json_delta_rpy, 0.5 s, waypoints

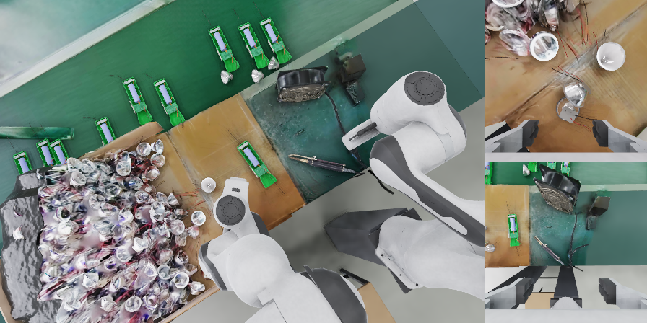R 325 -205 296, -3 0 -100, -1 -100 0, 78. L 335 205 63, 0 0 -100, 77 -64 0, 65. Camera 295 186 1248, 13 -7 -99, -51 -86 -1

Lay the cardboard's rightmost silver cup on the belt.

{"left": {"position": {"x": 0.5, "y": -2.6, "z": -5.2}, "rotation": {"roll": -0.2, "pitch": 0.3, "yaw": 0.5}, "grip": 0.85}}
